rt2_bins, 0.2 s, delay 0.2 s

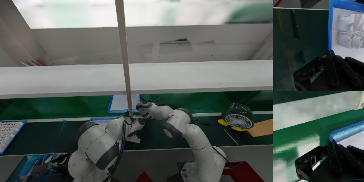R 633 -4 32, 46 34 -82, 4 91 41, 7. L 305 187 49, -2 46 -89, 6 89 46, 6. Camera -100 75 1142, 69 -2 -72, -3 -100 -1

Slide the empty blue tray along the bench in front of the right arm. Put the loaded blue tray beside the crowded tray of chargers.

0 128 128 128 128 128 128 255 128 128 128 128 128 128 255
